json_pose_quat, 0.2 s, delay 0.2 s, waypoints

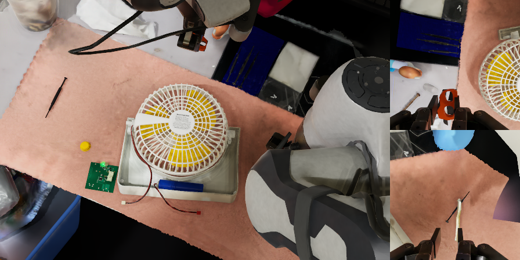R 415 -70 65, -2 -2 -100, -27 -96 3, 27. L 587 162 94, 0 -1 -100, -100 -4 0, 27. Camera 153 48 867, 34 8 -94, 32 -95 4
{"right": {"position": [0.415, -0.070, 0.065], "rotation": [0.012, 0.990, -0.139, -0.006], "gripper": 0.027}, "left": {"position": [0.587, 0.162, 0.094], "rotation": [0.004, 0.722, -0.692, 0.001], "gripper": 0.027}}

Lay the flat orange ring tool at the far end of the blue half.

{"right": {"position": [0.397, -0.080, 0.048], "rotation": [0.001, 0.989, -0.148, -0.001], "gripper": 0.028}, "left": {"position": [0.621, 0.133, 0.083], "rotation": [0.000, 0.721, -0.693, 0.000], "gripper": 0.000}}
